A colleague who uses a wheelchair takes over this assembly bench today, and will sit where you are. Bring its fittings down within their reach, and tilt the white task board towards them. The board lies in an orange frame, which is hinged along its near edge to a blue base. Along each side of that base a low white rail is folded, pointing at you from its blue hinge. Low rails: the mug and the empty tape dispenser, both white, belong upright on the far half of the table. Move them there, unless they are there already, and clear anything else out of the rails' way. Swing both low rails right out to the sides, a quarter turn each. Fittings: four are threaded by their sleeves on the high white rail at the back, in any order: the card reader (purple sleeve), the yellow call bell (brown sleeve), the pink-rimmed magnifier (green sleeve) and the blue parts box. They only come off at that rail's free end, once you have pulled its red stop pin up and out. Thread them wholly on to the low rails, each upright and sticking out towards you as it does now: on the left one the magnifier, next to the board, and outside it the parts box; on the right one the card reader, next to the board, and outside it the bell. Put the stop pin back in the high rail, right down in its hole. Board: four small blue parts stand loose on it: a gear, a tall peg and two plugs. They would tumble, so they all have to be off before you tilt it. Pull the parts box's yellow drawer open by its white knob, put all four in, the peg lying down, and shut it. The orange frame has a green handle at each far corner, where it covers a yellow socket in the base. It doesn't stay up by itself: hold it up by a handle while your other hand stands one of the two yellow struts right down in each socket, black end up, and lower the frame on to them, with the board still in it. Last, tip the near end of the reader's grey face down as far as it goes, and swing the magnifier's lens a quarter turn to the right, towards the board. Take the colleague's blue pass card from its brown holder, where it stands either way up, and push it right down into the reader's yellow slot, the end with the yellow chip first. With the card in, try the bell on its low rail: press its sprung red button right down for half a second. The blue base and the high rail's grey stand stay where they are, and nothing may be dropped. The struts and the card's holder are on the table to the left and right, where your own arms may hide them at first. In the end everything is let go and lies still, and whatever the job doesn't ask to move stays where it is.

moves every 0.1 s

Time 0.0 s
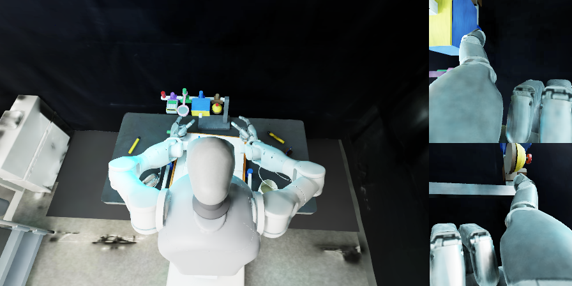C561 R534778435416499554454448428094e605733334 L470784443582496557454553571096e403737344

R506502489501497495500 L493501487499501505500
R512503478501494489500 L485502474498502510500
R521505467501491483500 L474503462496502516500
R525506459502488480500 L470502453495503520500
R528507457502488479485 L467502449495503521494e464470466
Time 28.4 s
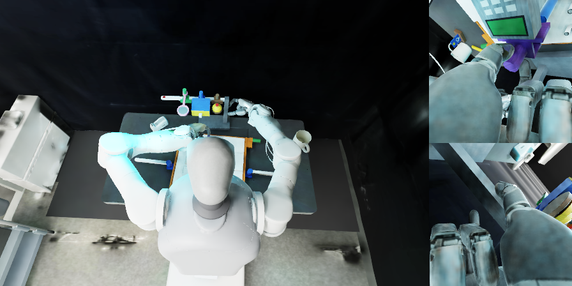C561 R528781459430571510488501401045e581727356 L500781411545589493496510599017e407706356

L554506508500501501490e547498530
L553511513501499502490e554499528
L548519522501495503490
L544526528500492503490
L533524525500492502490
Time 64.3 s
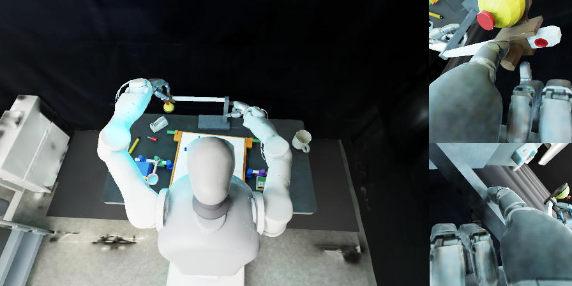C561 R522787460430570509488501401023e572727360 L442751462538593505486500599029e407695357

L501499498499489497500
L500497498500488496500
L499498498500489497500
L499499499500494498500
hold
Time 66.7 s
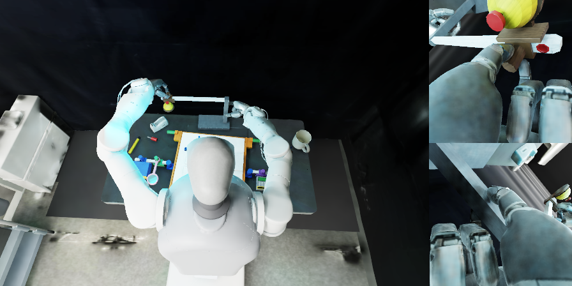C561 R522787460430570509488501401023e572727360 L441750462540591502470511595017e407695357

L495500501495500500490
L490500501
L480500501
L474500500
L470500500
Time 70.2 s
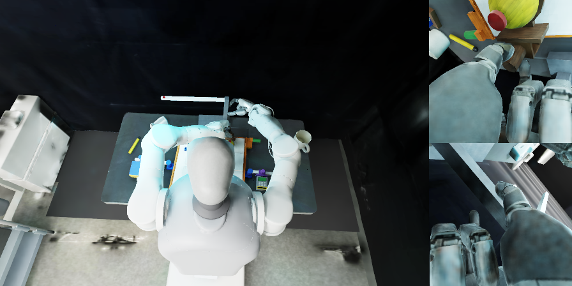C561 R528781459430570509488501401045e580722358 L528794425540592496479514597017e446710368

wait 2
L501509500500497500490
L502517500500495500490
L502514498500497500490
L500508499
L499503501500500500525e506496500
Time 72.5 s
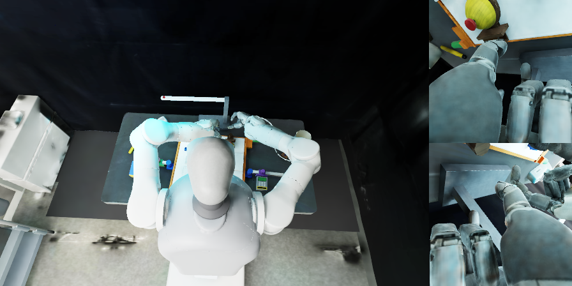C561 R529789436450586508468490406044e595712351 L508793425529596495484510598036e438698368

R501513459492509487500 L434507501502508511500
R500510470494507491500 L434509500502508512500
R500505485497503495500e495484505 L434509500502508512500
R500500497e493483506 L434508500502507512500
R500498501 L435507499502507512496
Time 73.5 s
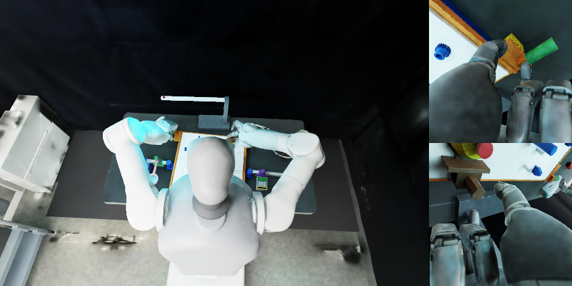C561 R529792426461592504459487410043e594703353 L438802428483599502512500599035e420688362

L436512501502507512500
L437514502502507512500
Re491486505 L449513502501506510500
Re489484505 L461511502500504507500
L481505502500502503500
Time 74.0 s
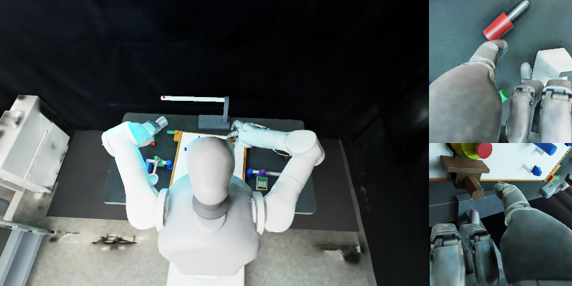C561 R529792426461592504459487410043e592700354 L412808430467594507522500598035e416694361

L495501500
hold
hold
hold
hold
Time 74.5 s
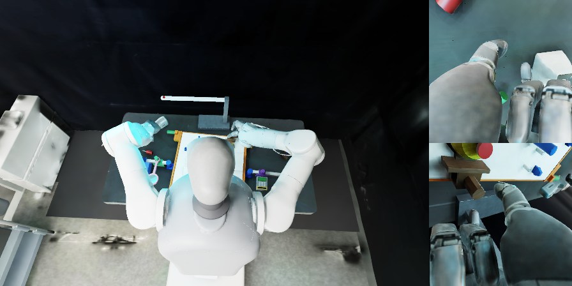C561 R529792426461592504459487410043e592700354 L412808430467594507522500598035e416694361

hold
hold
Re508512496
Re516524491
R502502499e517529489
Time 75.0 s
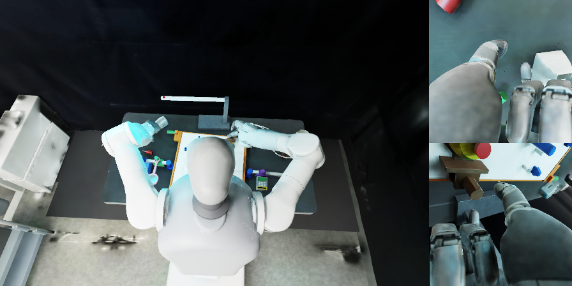C561 R528792426460592504460487409043e595704352 L412808430467594507522500598035e416694361

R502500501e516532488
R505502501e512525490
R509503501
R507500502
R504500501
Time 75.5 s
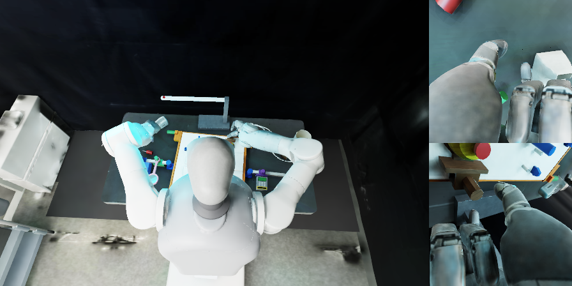C561 R529792426461592504460486410043e597710350 L412808430467594507522500598035e416694361

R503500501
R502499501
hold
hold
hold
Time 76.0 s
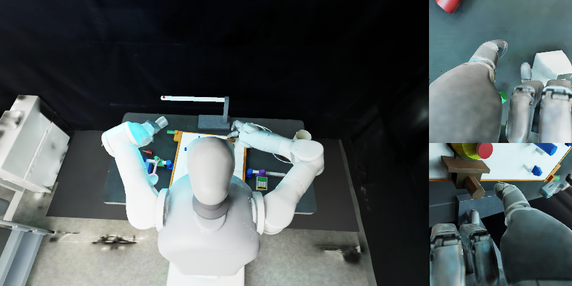C561 R529792426461592504459487410043e598712349 L412808430467594507522500598035e416693361

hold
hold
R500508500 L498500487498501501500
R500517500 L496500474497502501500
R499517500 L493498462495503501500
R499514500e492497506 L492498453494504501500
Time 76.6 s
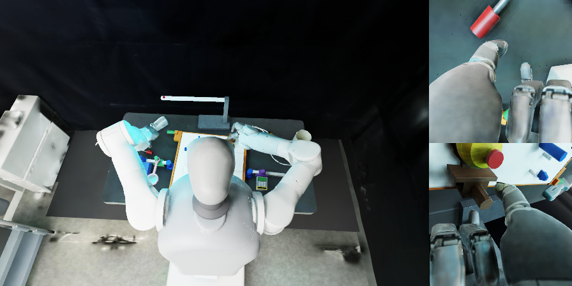C561 R529798426461592504459486410043e597715350 L409808417466594503526507596035e414689359

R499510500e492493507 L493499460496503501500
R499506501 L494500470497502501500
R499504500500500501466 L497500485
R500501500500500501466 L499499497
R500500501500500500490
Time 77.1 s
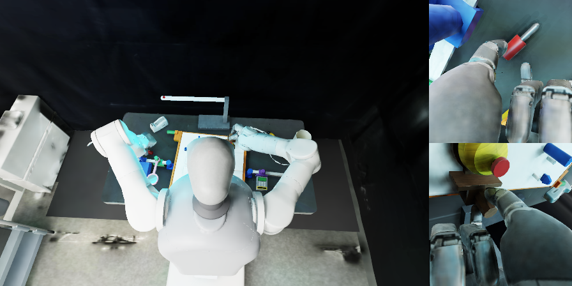C561 R529801426461592504459486410017e595713351 L407808407465594500528511595035e412684357

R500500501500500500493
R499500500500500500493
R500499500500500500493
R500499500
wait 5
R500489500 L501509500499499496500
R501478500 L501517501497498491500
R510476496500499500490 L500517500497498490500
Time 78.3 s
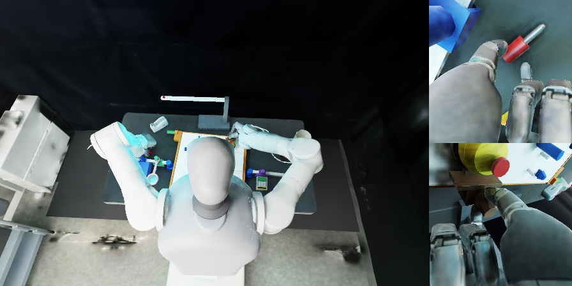C561 R530795425461592504460486409017e597710349 L407812407472596497528511595035e409688357

R518480490e516477489 L500514500499498492500
R529484486500498500490e521476483 L500511500500499496500
R535486483 L500508500
R545488477500498500490 L501504500500500500475
R551488474 L501501501500500500475
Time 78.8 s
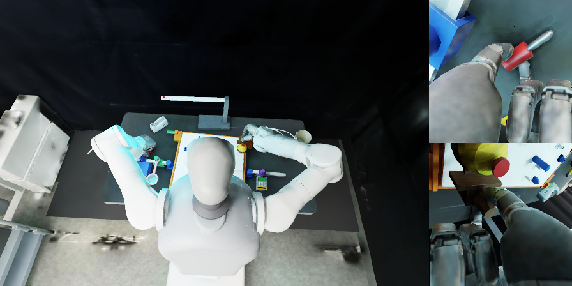C561 R548787415461592502463486408017e610702336 L407816407477597495527511596018e408693357

R553490472500499500490 L501500501500500500493
R553492471e530497449 L501500500500500500493
R553494471e525503445 L500500500500500500493
R551495471
R549497470
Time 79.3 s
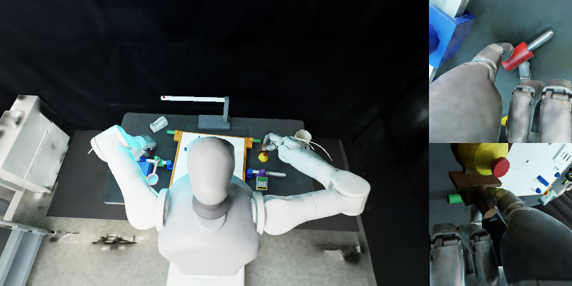C561 R575784398461592501464486408017e623705306 L407816407477597495527511596018e408693357

R547497470
R548497469
R549498468
R549500466500502501490
R549501464
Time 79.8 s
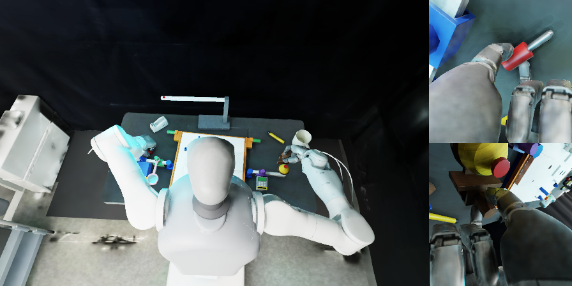C561 R600783379460592502464486408017e621718276 L407816407477597495527511596018e408693357

R546507462499502500490
R543512461499503500490
R527522468500505500490e493491477
R512531475501506500490e497486486
R498531484500505500490
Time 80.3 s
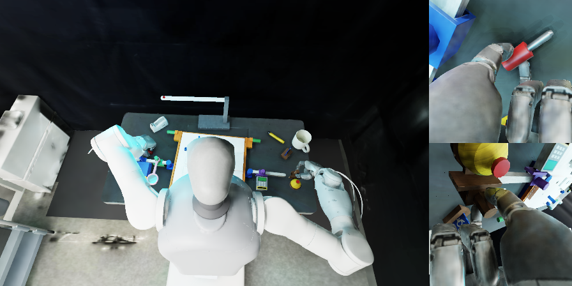C561 R613793363461592505457486411017e616719263 L407816407477597495527511596018e408693357

R491527492500504500490
R493514498
R498503499e503493504
Re503492504
hold
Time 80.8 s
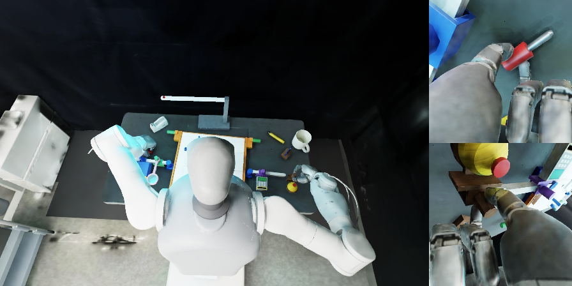C561 R611798362461592506455486412017e617717263 L407816407477597495527511596018e408693357

hold
hold
hold
hold
hold
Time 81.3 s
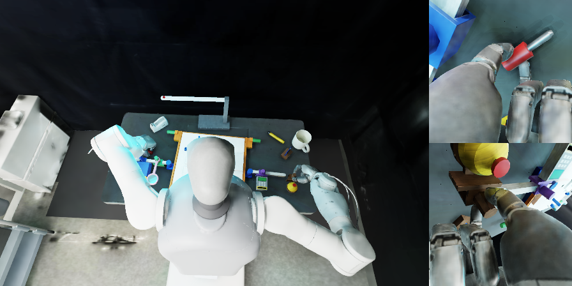C561 R611798362461592506455486412017e617717264 L407816407477597495527511596018e407693356

hold
R497500505501499500490 L501487501500500499490
R494501509502499499490 L501475502500499498490
R492500506 L504469512502496491490
R490500502e504490507 L509467520503493484490
R490500501e505488508 L510464526504490480490
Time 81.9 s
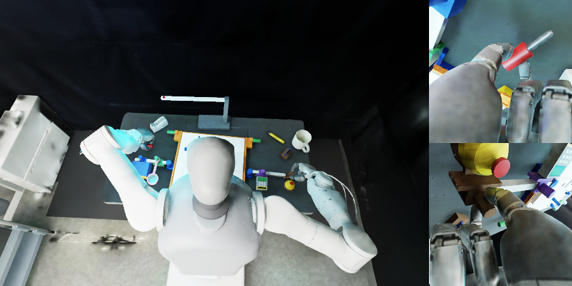C561 R607798364462592507455489411017e618715266 L411802413495600496521505598018e402687351

R488501500 L511462528504490478490
R488500501 L511461528504490477490
R488500501 L512462529504490477490
R483500501 L512462529505489477490
R476500502e504493509 L512463528504489478490
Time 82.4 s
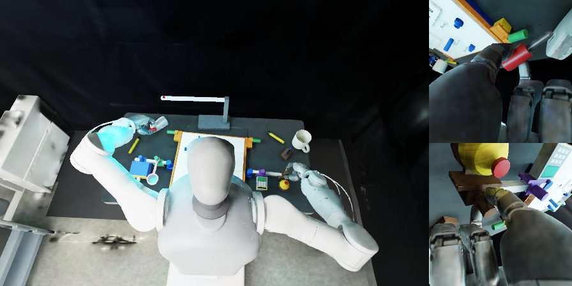C561 R600798365462592507455489411017e619714268 L418781428537593506501494600018e394689344

R473500502e505492512 L511463528504490478490
R472501501 L512462528504490477490e491513493
R481500501503500500490 L512462527504489477490e492514493
R490500500506500500490 L511462527504489478490
R497501499503500500524 L511463527504490478490
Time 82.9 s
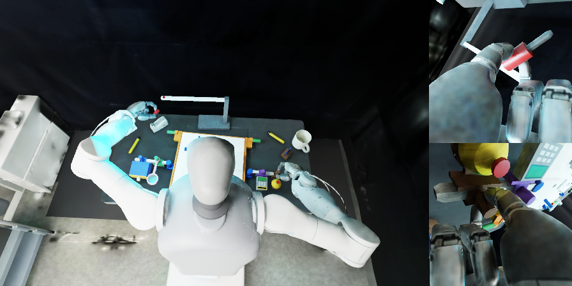C561 R590798366462592512455493411018e621712270 L425760443570568522478492597018e391695342

R499500499501500500524 L512463527505490478490
R500500500500500500516 L513464527505490478490
Re502495504 L512464528505491478490e502516505
Re502495504 L512468528506492478490e504519507
L510473527506492479490
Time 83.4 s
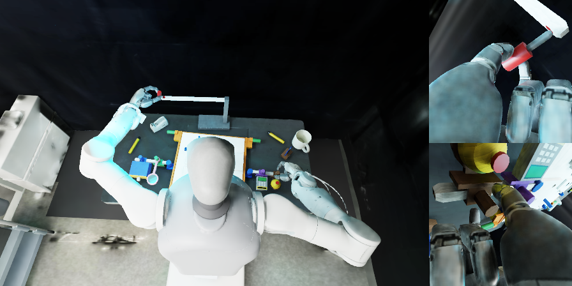C561 R590798366462592512455493411035e621711271 L432741458586532540459497591018e393701345

L509489519504495486490
L506504511502498491490
L503506505501499496490
L502502501
Le498504498
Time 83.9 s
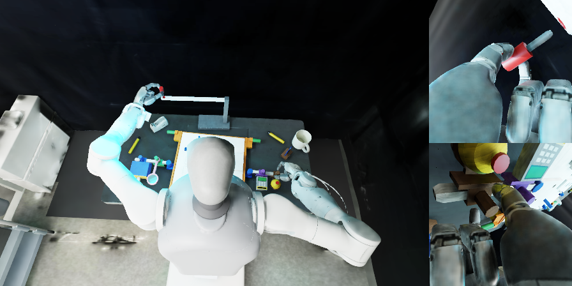C561 R590798366462592512455493411035e621711271 L434740462588521544455500589018e396705349

Le498504498
hold
hold
hold
hold
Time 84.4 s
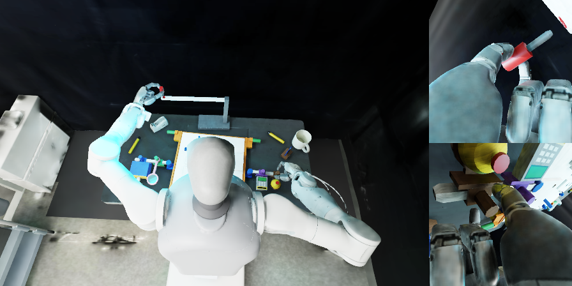C561 R590798366462592512455493411036e621711271 L434740462588521544455500589018e396706348

hold
hold
hold
R500491498 L500504499
R500482497 L500507499501501500490
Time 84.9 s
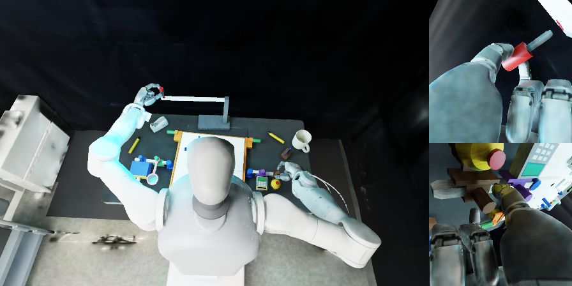C561 R590796366462592512455493411036e620710269 L434742462588521544456500590018e396707348

R500480497 L500507500
R500481497 L501507500
R500489498 L500507500e499511498
R500497499e501492503 L500507500e499513497
Re503491506 L499510500
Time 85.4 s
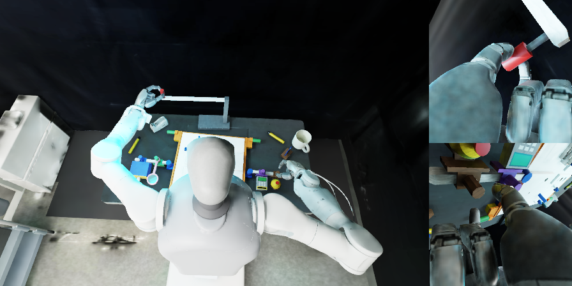C561 R590790365462592512455493411036e619709265 L434745462588520543456499590018e396711348

L499511500
L500511500
L500511500
L500509500
L500507500e500512497
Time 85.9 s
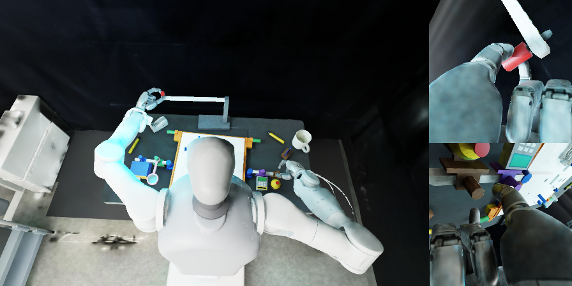C561 R590790365462592512455493411036e619708266 L434750462588520543456499590018e398714349

Re502495504 L500504500e499510496
Re502495504 L499502500
hold
hold
hold
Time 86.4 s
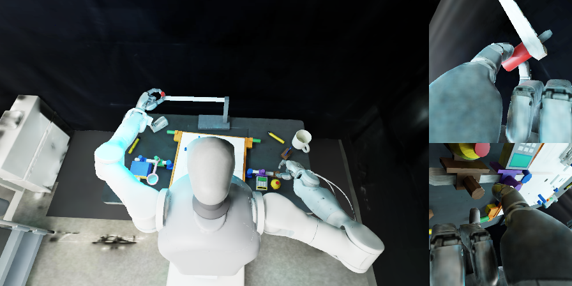C561 R590790365462592512455493411036e619707266 L434751462588520543456499590018e398717348

hold
hold
hold
hold
L500500500500499500525
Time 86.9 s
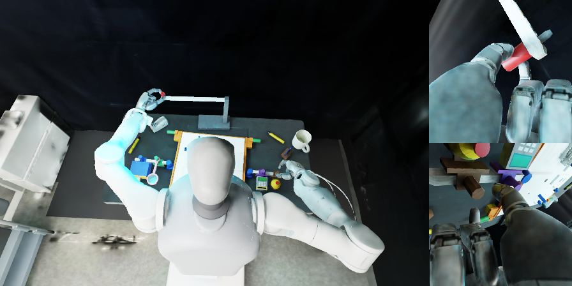C561 R590790365462592512455493411036e619707266 L434751462588520543456499590019e398717348

L500500500500500500525
L500500500500500500517
hold
hold
hold
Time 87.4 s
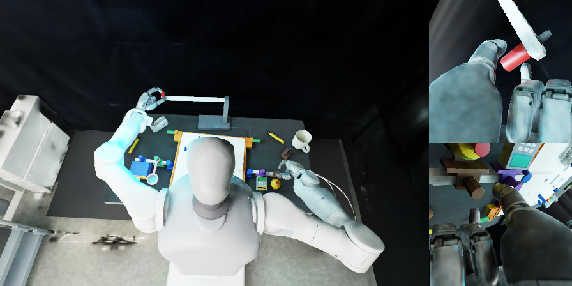C561 R590790365462592512455493411036e619707267 L434751462588520543456499590037e397716347

hold
L488497493
L476495486
L474501472495498498500
L480507460491497495500
L480513449488495494500
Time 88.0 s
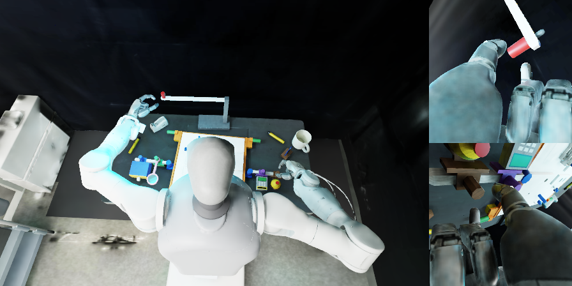C561 R590790365462592512455493411036e619707267 L424752448587521544453510588037e387712335

L481518442486494493500e471493445
L481519440486494492500e477493445
L481520440486494492500
L482519441485493492500
L483519440485493492500
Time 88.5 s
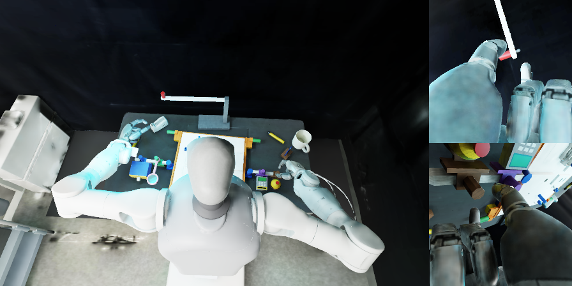C561 R590790365462592512455493411036e619707267 L414762417585521548448539576037e376706308

L483518440486493493500
L484517439486493493500
L484517439486493492500
L483518440486494492500
L483519440486494492500
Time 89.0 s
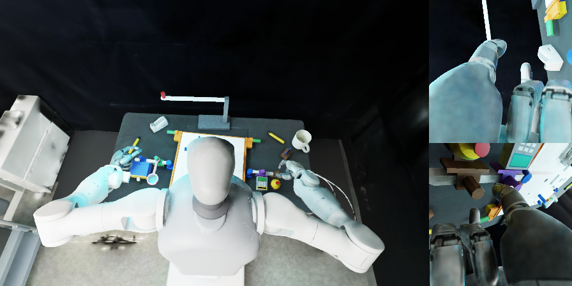C561 R590790365462592512455493411036e619707267 L405772386582524552447564555037e375697286

L483519440486493492500
L485519449487494493500
L487519457489495493500
L490519466491496494500
L491519472492496494500e500492505
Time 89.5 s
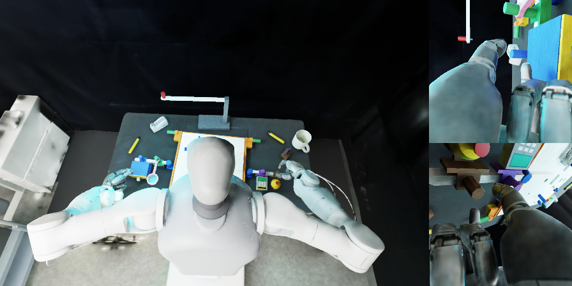C561 R590790365462592512455493411036e619707267 L397782363580525554451580535037e378691278

L493521476492497493500e497496512
L494524477492498493500
L496529484492498492500
L497533489492498490500
L501534497493499490500
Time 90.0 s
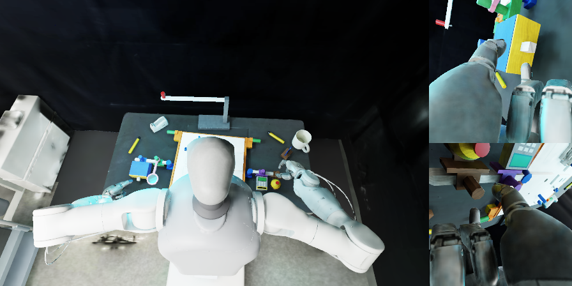C561 R590790365462592512455493411036e619707267 L393797354581522554463591520037e376694286

L502534503494500491500
L503519503497501495500
L502505501
hold
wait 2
L507500507
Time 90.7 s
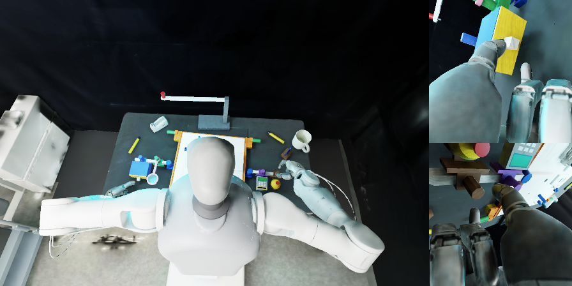C561 R590790365462592512455493411036e619707267 L394804355583519553468593516037e374700293

L512501513
L512501514
L510501512
L507501509
L505501507
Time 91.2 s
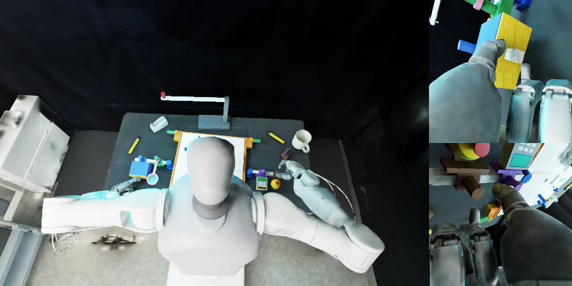C561 R590790365462592512455493411036e619707267 L399804361583519553468593516037e374701295

L503501504501500500461
L501500501501500500461
L500500500500500500489
L500500500500500500489
L500500500500500500489
L499501497
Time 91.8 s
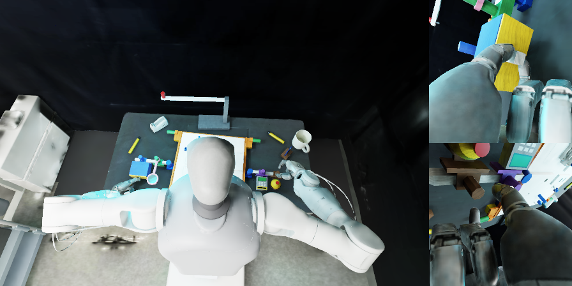C561 R590790365462592512455493411036e619707267 L400804361583518553468593517015e374702295

L499501494
L499502487
L498502482
L498503478
L498503476
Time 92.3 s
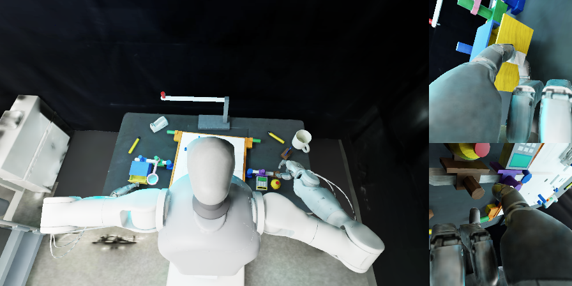C561 R590790365462592512455493411036e619707267 L399805353583518553468593517015e374701294

L498503477
L498503480
L499502487
L499501492
L499501496499500500525
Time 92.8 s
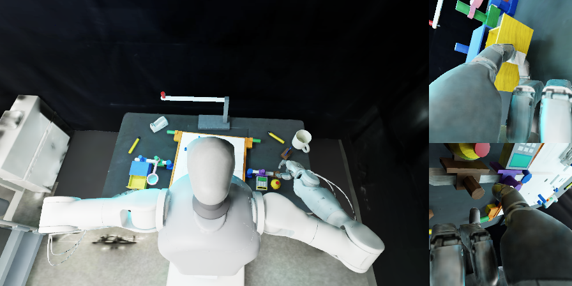C561 R590790365462592512455493411036e619707267 L398806346583518553468593517015e374700294

L500500499500500500525
L500500500500500500518
hold
hold
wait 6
L494496492
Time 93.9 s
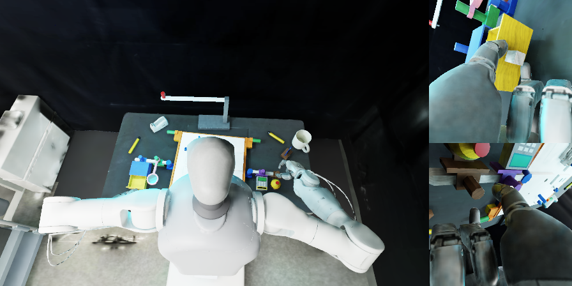C561 R590790365462592512455493411036e619707267 L398806345583518553469593517033e375699293

L488492484
L494485478501502503500
L504480476503504505500
L515473483506508507500
L524467491508511509500
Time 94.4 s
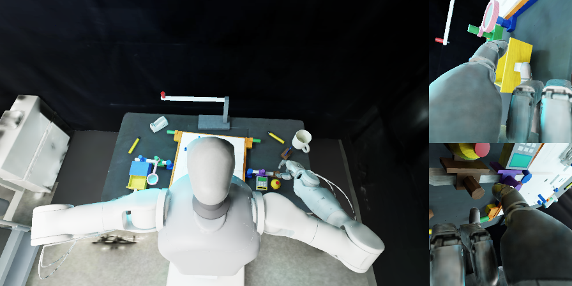C561 R590790365462592512455493411036e619707267 L400796335586522546463589526033e377691284

L530463507512514510500e513479471
L535463520515517509500e511486477
L538467531516516508500
L540473535516516508500
L544479537515515509500
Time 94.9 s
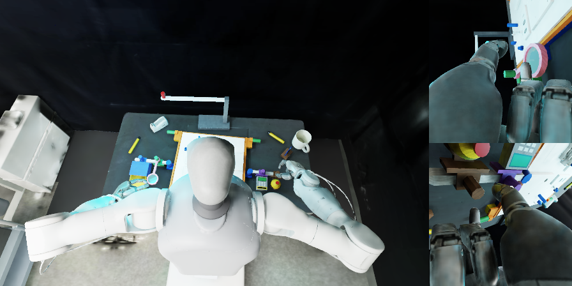C561 R590790365462592512455493411036e619707267 L421779347593526525464571560033e379687277

L547484538515514509500
L548490537514512508500
L550494537513511508500
L551499537513511509500
L552503536513510509500
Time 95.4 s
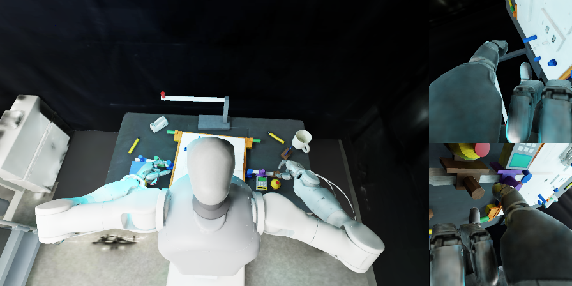C561 R590790365462592512455493411036e619707267 L448776366592537513469547583033e375699292

L551508536512510510500
L549511537511510510500
L547514540511509510500
L545516542511509510500
L541517545511511510500
